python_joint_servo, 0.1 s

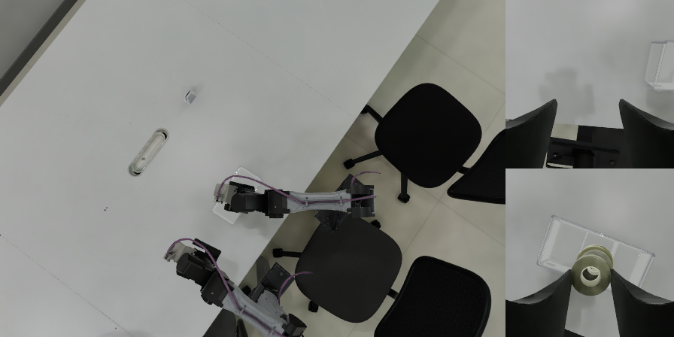R joints 41 91 73 -30 9 9, 323 31 168, 60 32 -73, 48 -88 1, 46. L joints 7 72 67 -56 -2 -3, 272 264 188, 48 9 -87, 18 -98 0, 75. Camera 261 7 1466, 6 -7 -100, -76 -65 0
right.servo_j([0.721, 1.594, 1.273, -0.515, 0.155, 0.159])
right.gripper.move(0.046)
left.servo_j([0.114, 1.257, 1.173, -0.982, -0.030, -0.057])
left.gripper.move(0.075)

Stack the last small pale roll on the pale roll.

right.servo_j([0.705, 1.600, 1.280, -0.518, 0.134, 0.142])
right.gripper.move(0.000)
left.gripper.move(0.076)
